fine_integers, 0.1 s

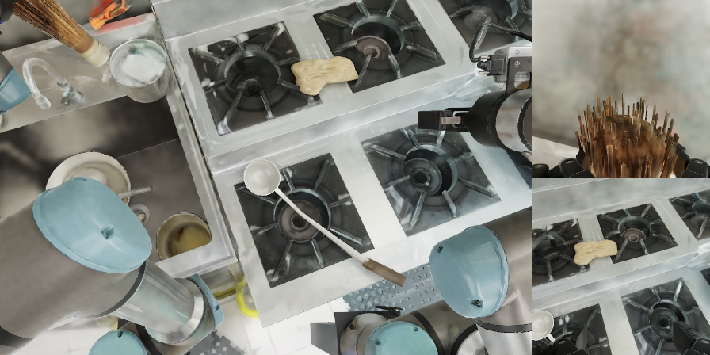R 376 -323 772, 50 1 -86, 1 -100 0, 88. L 711 477 717, 78 5 -62, 36 -85 39, 79. Camera 75 -3 1318, 35 -2 -94, -3 -100 1
37557,-32298,77160,-30266,-166,-8149,8758,71139,47689,71701,25468,7669,12532,7894

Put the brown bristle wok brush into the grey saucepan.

37557,-32299,77160,-30266,-166,-8149,8760,69828,46339,67300,27196,5868,12105,3834
